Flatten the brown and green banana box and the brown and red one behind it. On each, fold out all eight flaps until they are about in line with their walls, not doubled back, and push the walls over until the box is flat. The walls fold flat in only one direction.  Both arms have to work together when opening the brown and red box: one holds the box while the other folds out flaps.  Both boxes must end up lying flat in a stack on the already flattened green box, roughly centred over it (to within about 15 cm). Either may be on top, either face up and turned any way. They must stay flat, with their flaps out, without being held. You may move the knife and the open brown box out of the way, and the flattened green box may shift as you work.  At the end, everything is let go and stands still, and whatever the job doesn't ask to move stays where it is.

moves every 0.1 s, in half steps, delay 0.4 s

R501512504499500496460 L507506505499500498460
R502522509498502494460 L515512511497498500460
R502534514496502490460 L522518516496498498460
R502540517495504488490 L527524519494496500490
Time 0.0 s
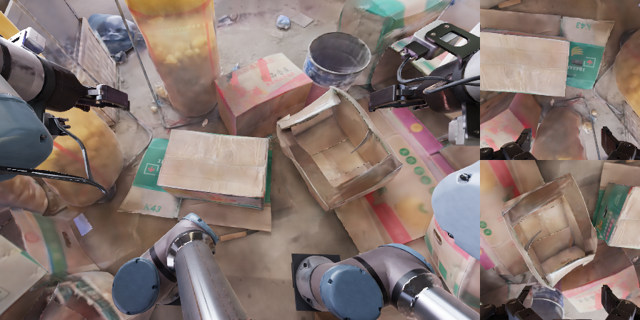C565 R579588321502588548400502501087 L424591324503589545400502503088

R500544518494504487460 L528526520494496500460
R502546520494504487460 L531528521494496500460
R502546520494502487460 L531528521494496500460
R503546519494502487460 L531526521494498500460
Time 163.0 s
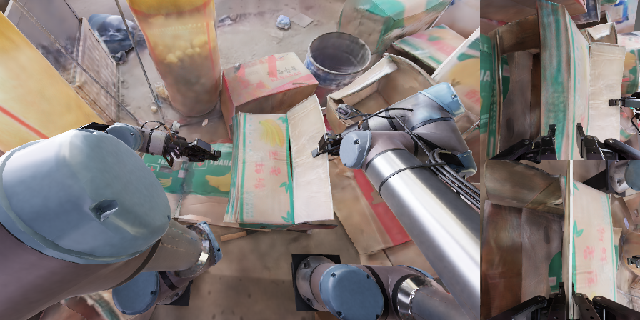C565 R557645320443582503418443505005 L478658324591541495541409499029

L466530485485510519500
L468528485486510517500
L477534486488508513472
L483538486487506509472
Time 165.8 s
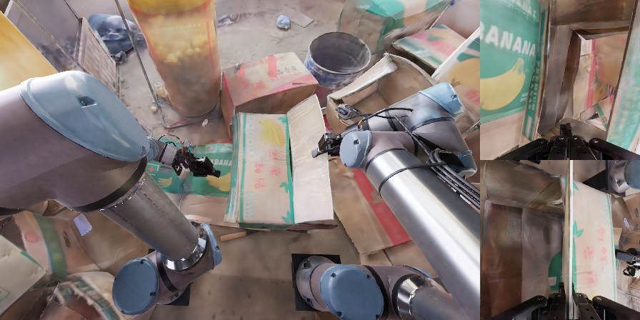C565 R557645320443582503418443505005 L478687318586547480549414512000

L537528512512498505500
L539528514512498505500
L539528514512498505500
L539528514510498505500
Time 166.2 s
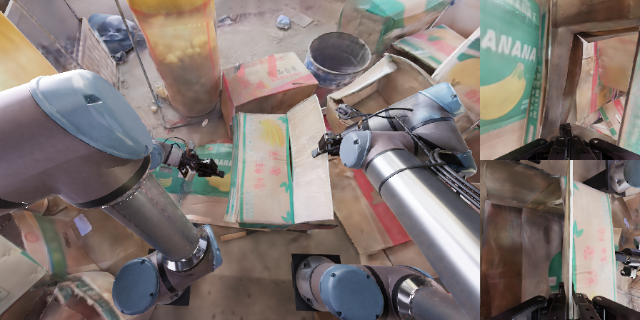C565 R557645320443582503418443505005 L482691319586549483551414509000

L537526512510498505500
L535524512510498505500
L533522511508498503500
L530520511508498503500
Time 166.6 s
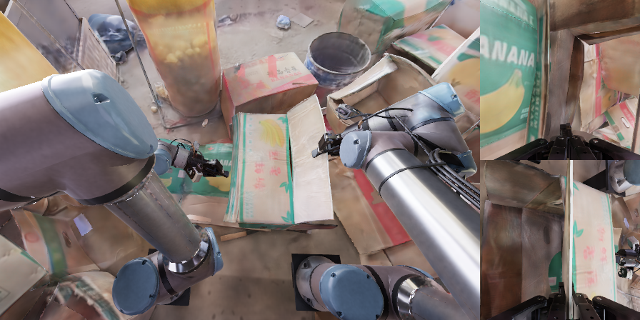C565 R557645320443582503418443505005 L486694321585551486552415505000

L526518509508498503500
L525516507507498502500
L522514507507498502500
L519514507507498502500
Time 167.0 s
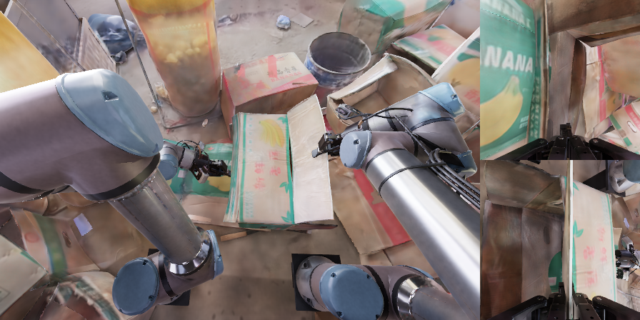C565 R557645320443582503418443505005 L490697323584553489554416502000

L519512507505498503500
L517512507
L515510505
L514508504504498502500
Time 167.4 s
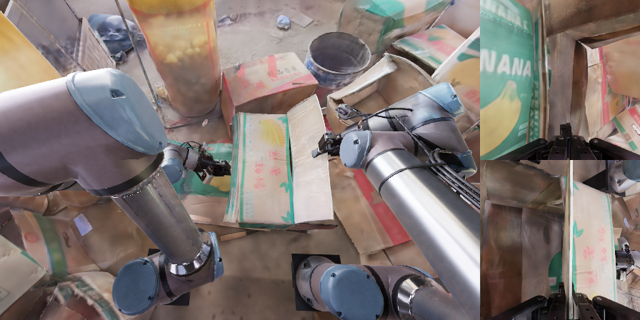C565 R557645320443582503418443505005 L493699323583555491555416500000

L511508504
L511506504
L511506504
L510506502
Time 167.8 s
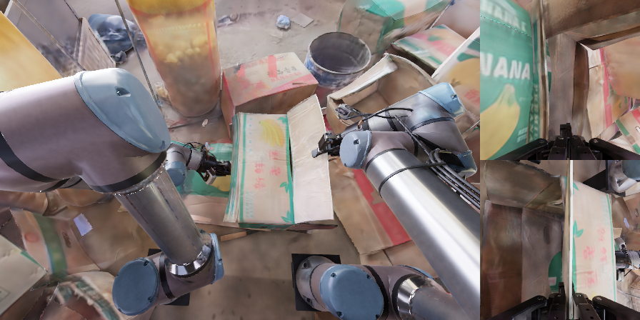C565 R557645320443582503418443505005 L495701324583556492556417499000

L508504503503500500500
L507504502
L507504502
L507504502
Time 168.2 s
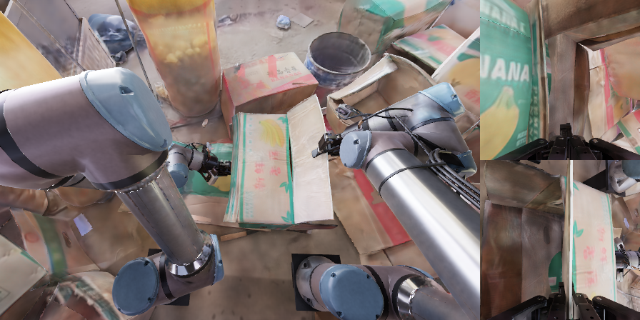C565 R557645320443582503418443505005 L496702325582556494556417498000

L507504502501500502500
L507504502
L507504502501498502500
L507504502
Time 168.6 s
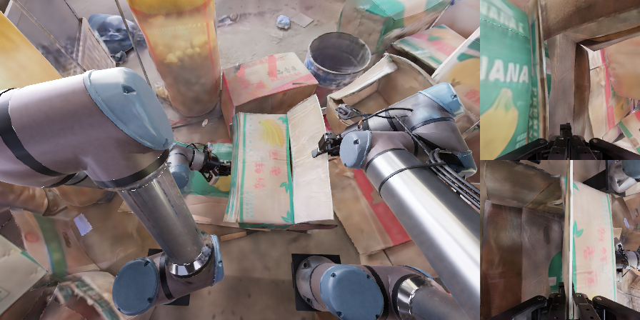C565 R557645320443582503418443505005 L497702325582556494556417497000

L507504502503498500500
L507504502
L504502502
L504502502
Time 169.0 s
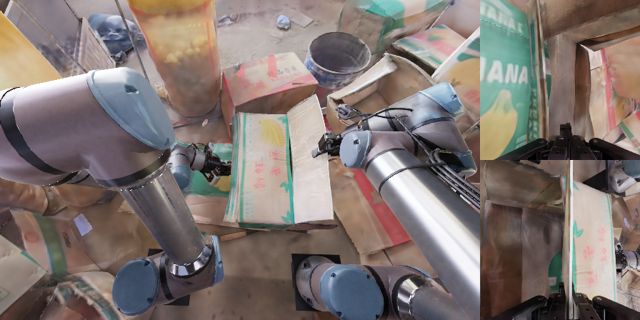C565 R557645320443582503418443505005 L498703325582557494557418497000

hold
hold
hold
hold
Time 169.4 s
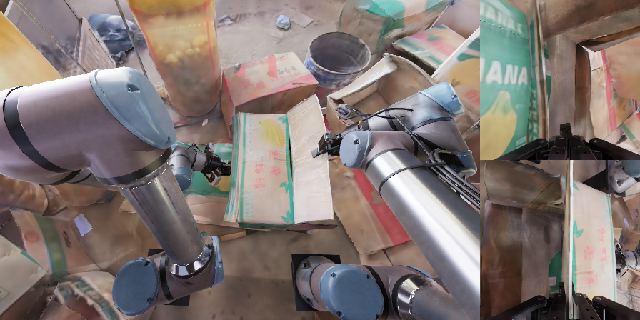C565 R557645320443582503418443505005 L498703325582557495557418496000

hold
L499500508500502503500
L500500516
L509508516
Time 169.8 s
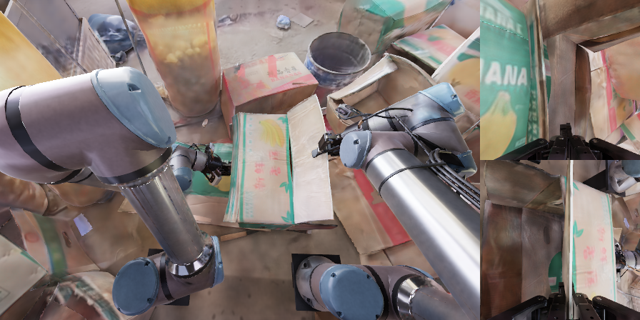C565 R557645320443582503418443505005 L499703326582557495557418496000

L518516511
L527522506
L532526504
L535528501
L533528501
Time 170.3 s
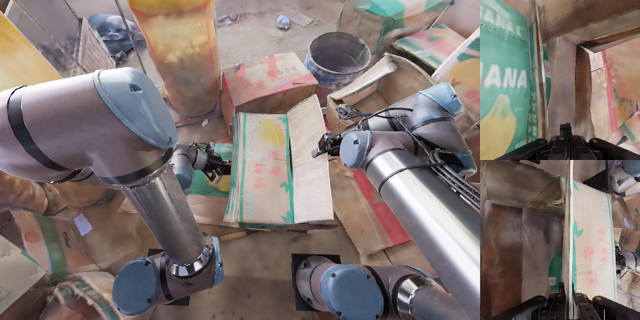C565 R557645320443582503418443505005 L499704327582558495557418496000

L534528499
L534528499
L536530498
L537530500
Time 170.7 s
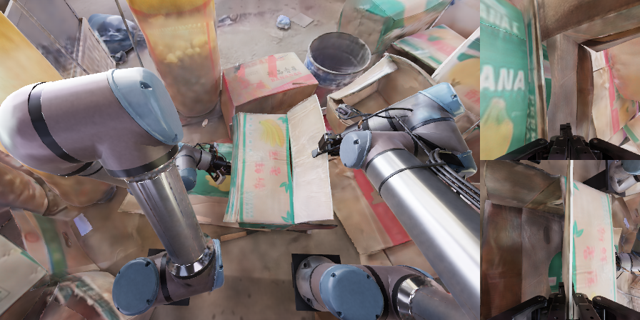C565 R557645320443582503418443505005 L503707327581558495558418496000

L538532498
L534528499
L513522499
L491516502
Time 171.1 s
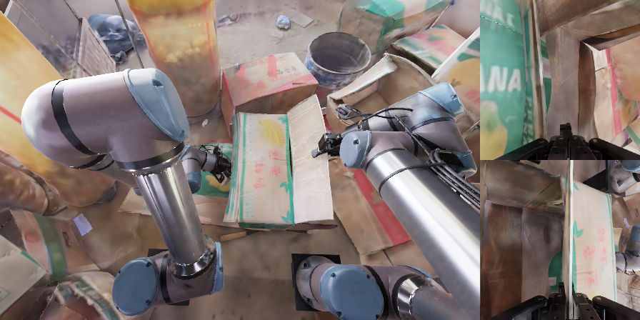C565 R557645320443582503418443505005 L508710327581558495558418496000

L473512502
L466508503
L461512505
L460516503
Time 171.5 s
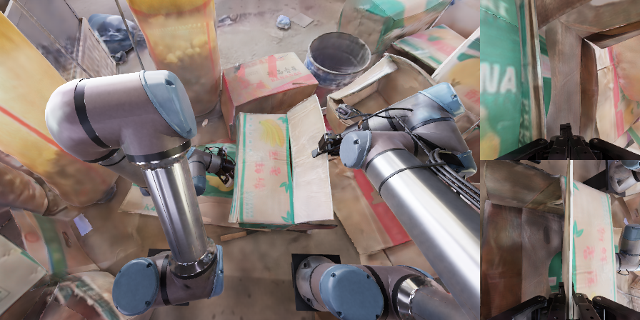C565 R557645320443582503418443505005 L511713326581558495558418496000

L459522504
L456528504
L456532504
L463530503
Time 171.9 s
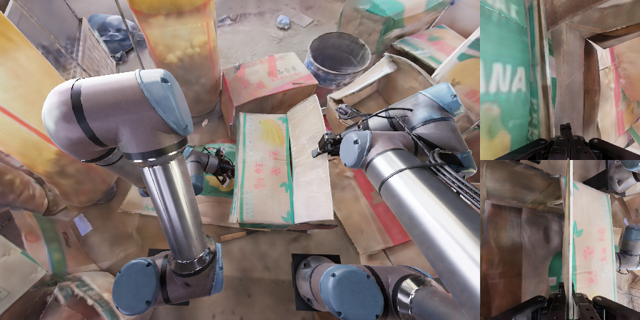C565 R557645320443582503418443505005 L507714327582557495557418496000

L464530505
L466532503
L467536502
L467538502
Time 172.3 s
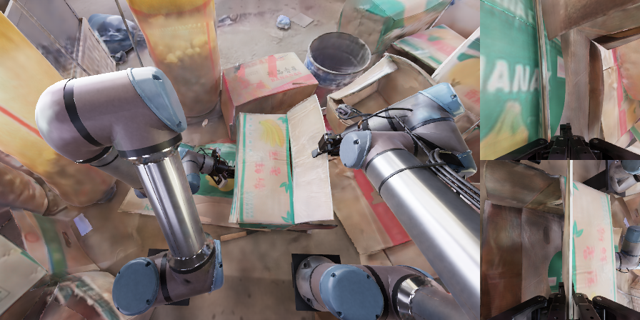C565 R557645320443582503418443505005 L502717327581558495558418496000

L467540502
L467540502
L466522503
L464504505
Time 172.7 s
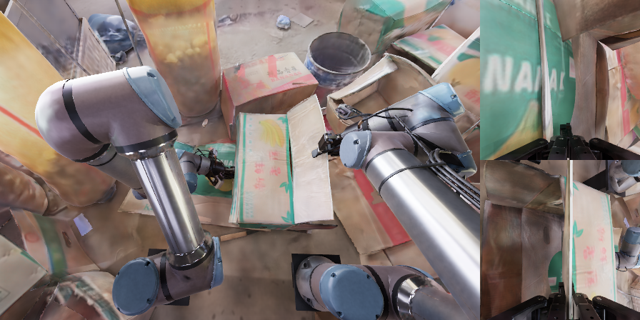C565 R557645320443582503418443505005 L498721327581558495558418496000

L500500500
L500500500500500500500
L514508501
L514508501
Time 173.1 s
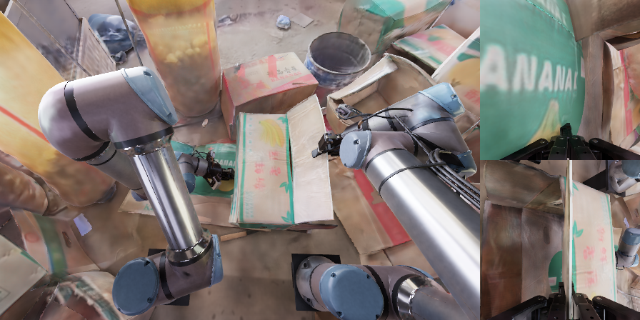C565 R557645320443582503418443505005 L496724327582557495557418496000

L510508499
L509508498
L509508498
L509506498
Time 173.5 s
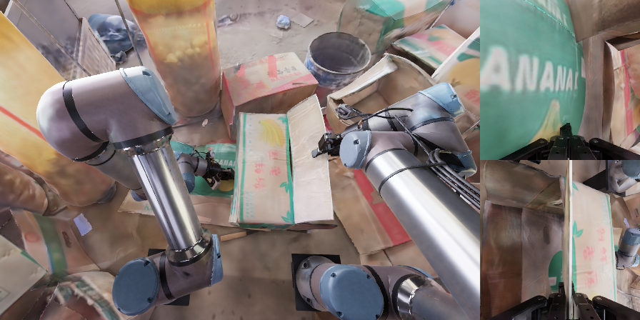C565 R557645320443582503418443505005 L496724328582557495557418496000

L507508499
L507506499
L506506498
L506506498
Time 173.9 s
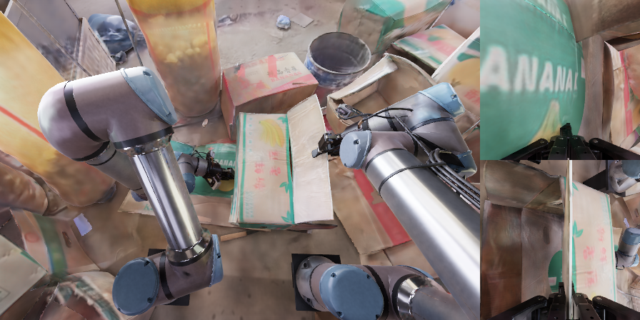C565 R557645320443582503418443505005 L496724328582557495557418496000

L499496498
L500500500
hold
hold
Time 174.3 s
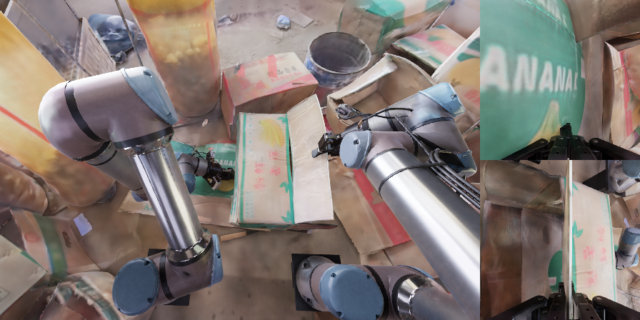C565 R557645320443582503418443505005 L496724328582557496557418496000

hold
hold
hold
hold
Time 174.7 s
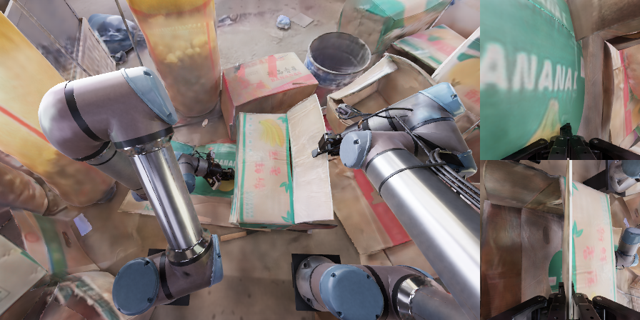C565 R557645320443582503418443505005 L496724328582557495557418496000

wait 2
L498498501
L498494501
L498490501
L497484503
L494476502
L491470502
L486464502
L483460502
L480456502
L483464502
L486474502
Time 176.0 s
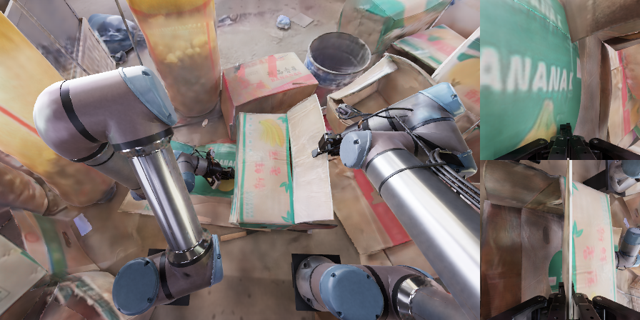C565 R557645320443582503418443505005 L496721328582557495557418496000

L490484501
L493492501
L496496501
L498498501
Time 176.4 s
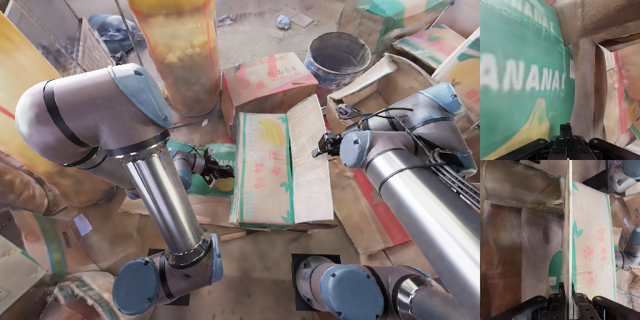C565 R557645320443582503418443505005 L494716328582557495557418496000

L498498501
hold
hold
hold
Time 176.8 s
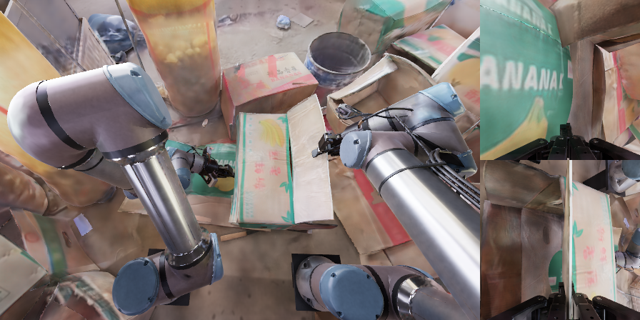C565 R557645320443582503418443505005 L494715328582557495557418496000

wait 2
L496490498501498492500
L492478499501498483500
L487466498500498476500
L487460498499498472500
L485456498499498469500
L485454498499498469500
L483452499499498466500
L483454499499498469500
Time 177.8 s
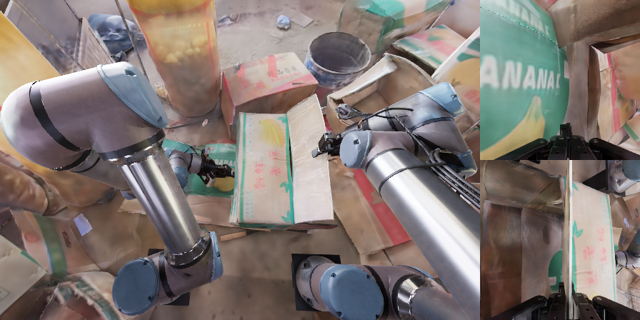C565 R557645320443582503418443505005 L492713327586551495551414496000

L483452499499500466540
L483452499499500466540
L482450497499500466540
L483454496498498467540
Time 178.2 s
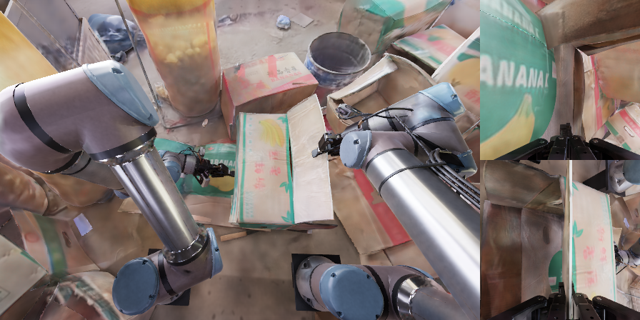C565 R557645320443582503418443505005 L490707327592539496539408497000

L483454496498498467540
L483454496498498467540
L482452497499498466530
L483454499499498469529
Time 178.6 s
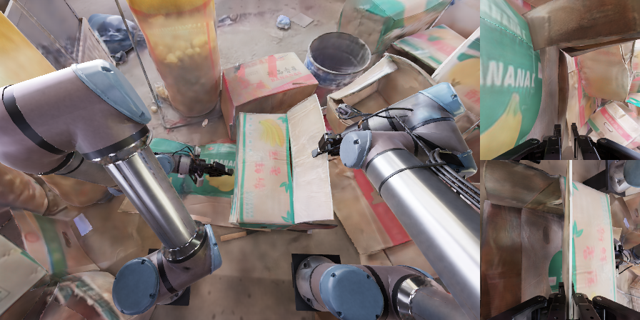C565 R557645320443582503418443505005 L488702327596526495526404497030

L483454499499498466517
L482454497498498467500
L482452497499498466500
L483454496498500467500
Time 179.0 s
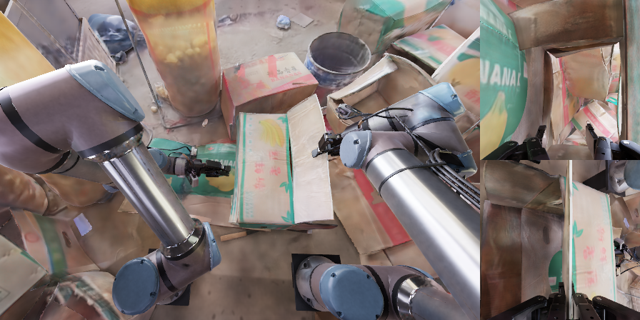C565 R557645320443582503418443505005 L486696326599513496513401498068

L483454496498500467500
L485452498499500466500
L485452498499498466500
L485456498498498467500
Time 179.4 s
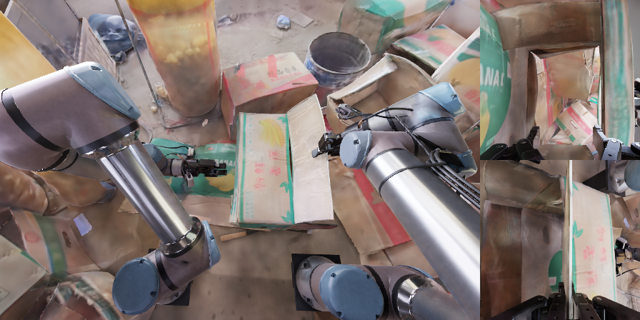C565 R557645320443582503418443505005 L484690326600499496499400498070

L492454497498498467500
L497454497499498466500
L503452497498498464500
L506458498498500467500
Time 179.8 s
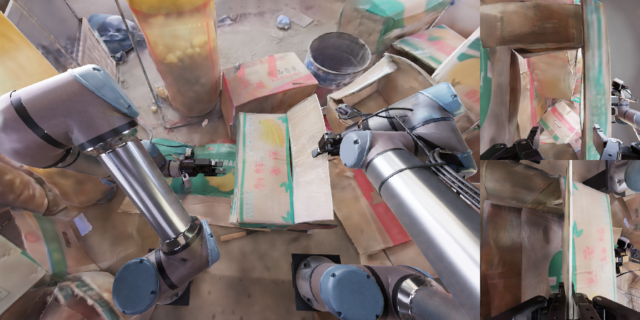C565 R557645320443582503418443505005 L482685326599486496486401498070

L511458498498500467500
L516458500498500467500
L518458500498500467500
L520458498499500469500
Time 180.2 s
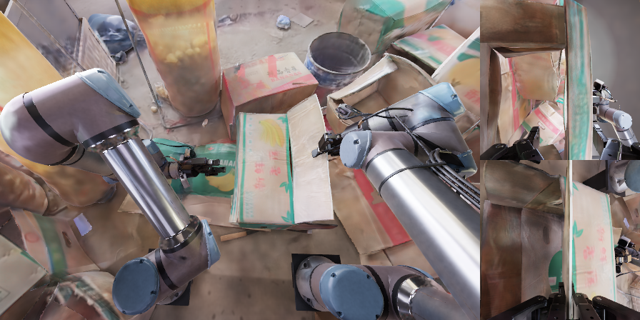C565 R557645320443582503418443505005 L482679325596472497472404498070

L516468500499500477500
L511480501500500484500
L507490499499500490500
L504496499
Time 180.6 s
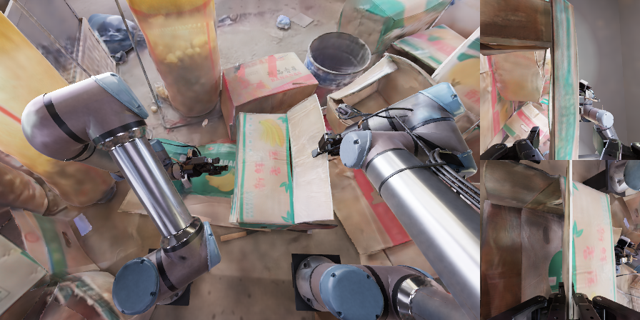C565 R557645320443582503418443505005 L484674325591459497459409499070

hold
hold
hold
hold
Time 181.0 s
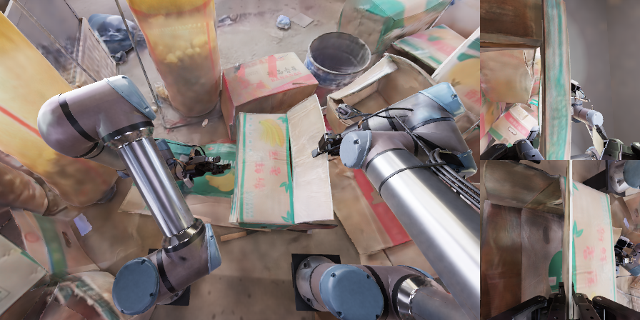C565 R557645320443582503418443505005 L485671325589454497454411499070

hold
hold
hold
hold
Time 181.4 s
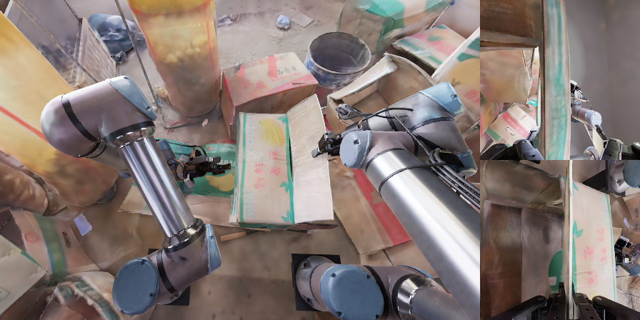C565 R557645320443582503418443505005 L485671325588453497453412499070

L510494499
L521490500
L531484499
L537480500
L541478498
L541476498
L543476497
L543476497
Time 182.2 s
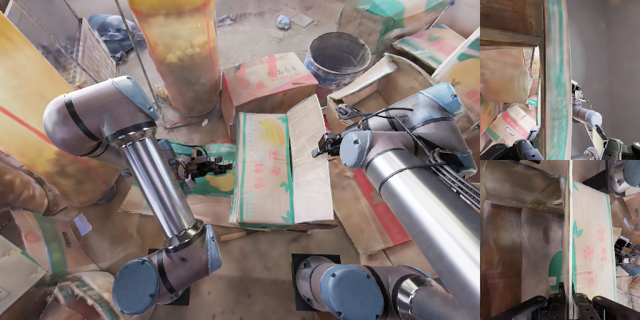C565 R557645320443582503418443505005 L488670325588453497453412499070

L543476497
L530480498501498502488
L516484500501498502488
L503490500501498502472
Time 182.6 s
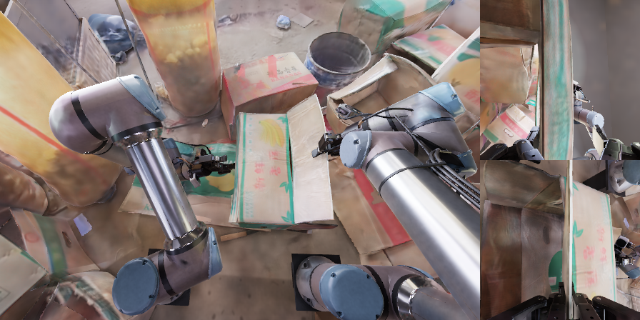C565 R557645320443582503418443505005 L493668324588453497453412499070

L492494499500498500472
L487500501500500500467
L483504502500500500468
L483504502500500500470
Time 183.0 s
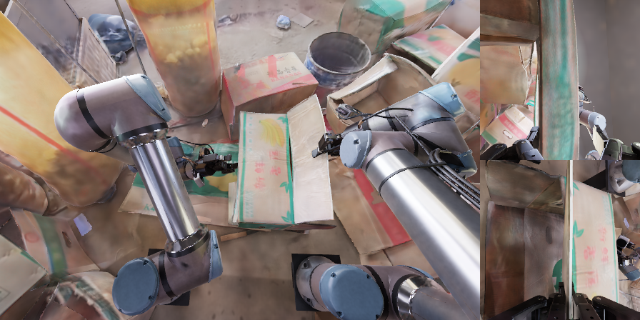C565 R557645320443582503418443505005 L496666324588453498453412499060

L484506500500500500472
L487504501500500500480
L492502499500500500483
L494502500500500500494
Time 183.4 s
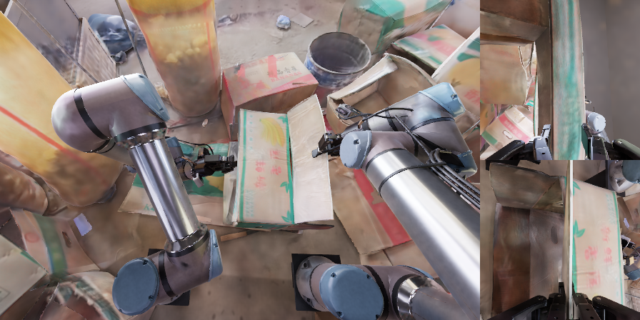C565 R557645320443582503418443505005 L495666324588453498453412499029

L497500500500500500495
hold
hold
hold
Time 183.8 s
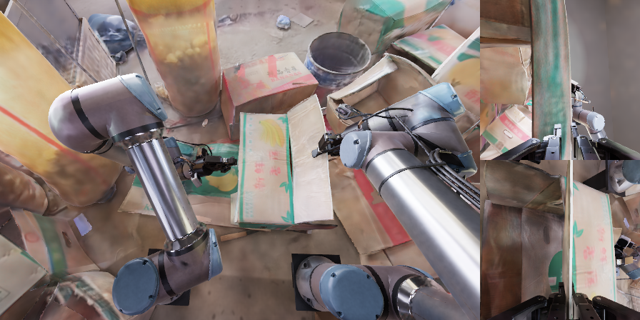C565 R557645320443582503418443505005 L493666324588453498453412499010

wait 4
L500498500500500516500
L498496501501498531500
L496496501501498544500
L496494501502498554500
L494494502502498560500
L494492502502498562500
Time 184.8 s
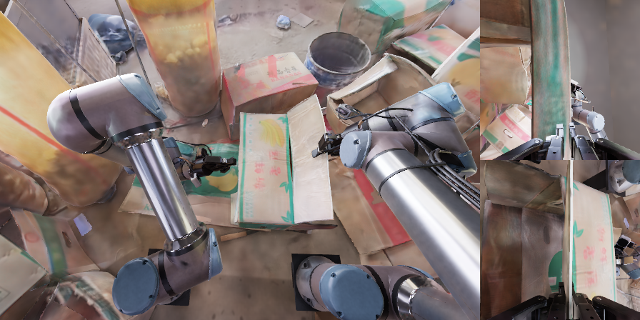C565 R557645320443582503418443505005 L493666324590456498456410499010

L495492504502496562500
L495492504502496562500
L495492504502496562500
L495490504502496562500
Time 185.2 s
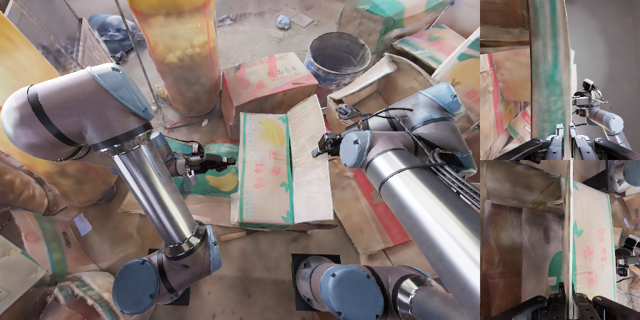C565 R557645320443582503418443505005 L493665324597477497477403498010

L497490503501496565500
L497490503501496565500
L498490501501498565500
L498490501503498564500
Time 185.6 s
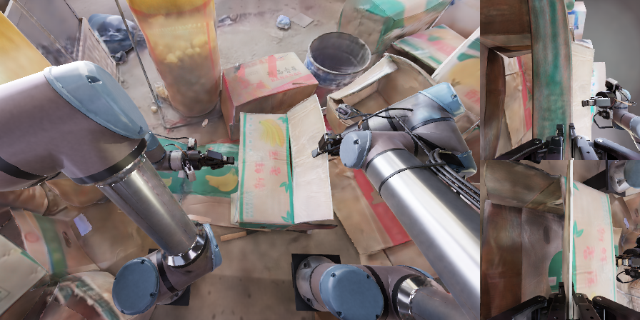C565 R557645320443582503418443505005 L492665324600503498503400497010

L497492503502498548523
L494496502502498533523
L484492503500498518523
L476488500499498508522
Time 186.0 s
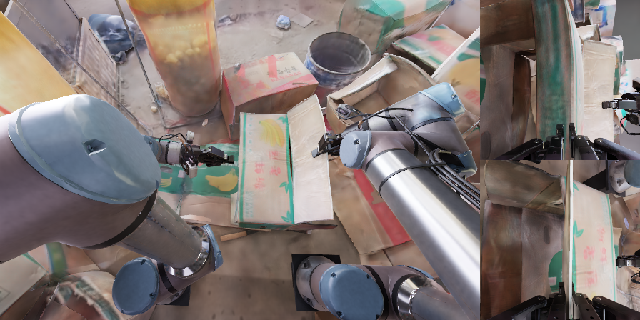C565 R557645320443582503418443505005 L492664324595530499530405497010

L469486501500498503508
L466484501
L464482502
L467484502
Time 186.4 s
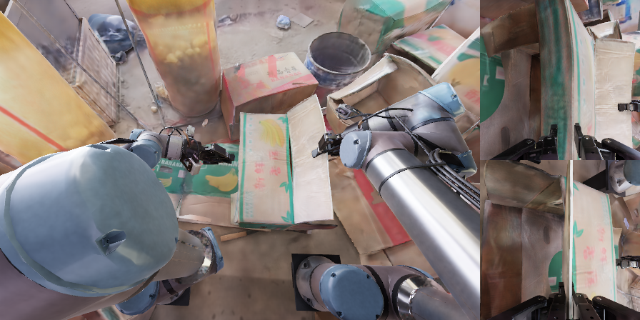C565 R557645320443582503418443505005 L491663324591542499542409497033

L472486501
L474486501
L477488501
L477488501
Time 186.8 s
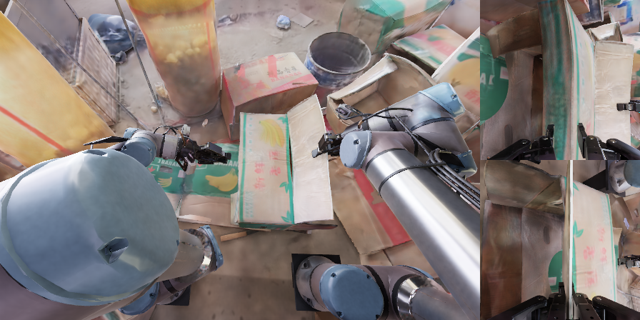C565 R557645320443582503418443505005 L487661324590543500543410497032

L480488502
L480490502
L483490502
L483492502
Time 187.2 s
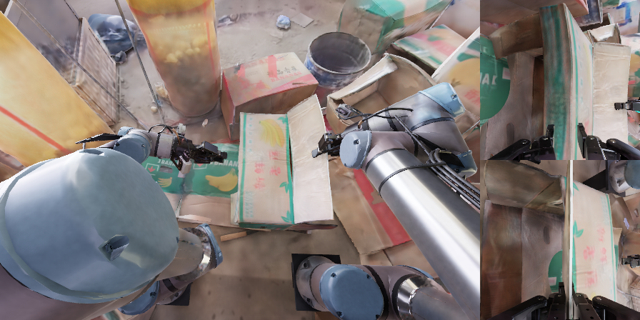C565 R557645320443582503418443505005 L484660324590543500543410497032

L486492502
L487494501
L489494502
L490494501
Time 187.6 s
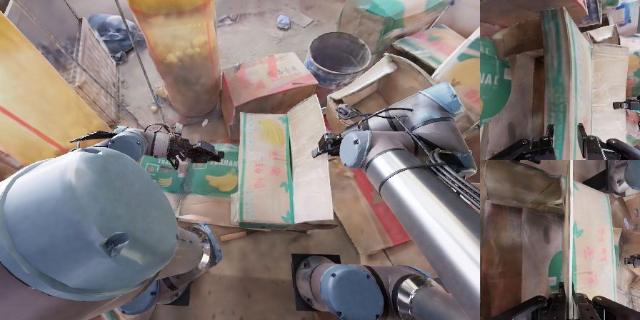C565 R557645320443582503418443505005 L482658324590543500543410497032

L490494501
L490494501
L491494502
L491496502
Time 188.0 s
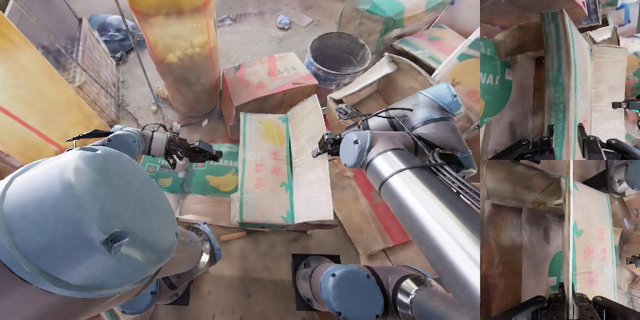C565 R557645320443582503418443505005 L480658324590543500543410497032

L491496502
L493496501
L493496501
L493496501
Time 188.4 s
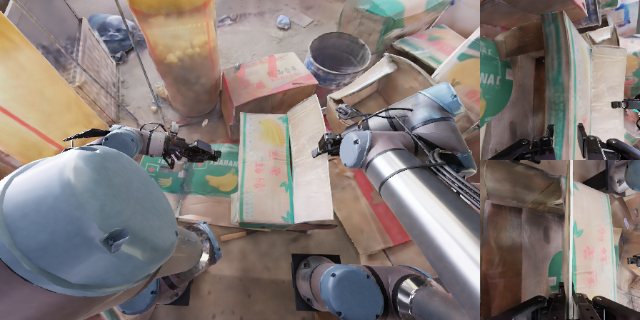C565 R557645320443582503418443505005 L479657324590543500543410497032

L493494501
L493496501
L493496501
L496498501
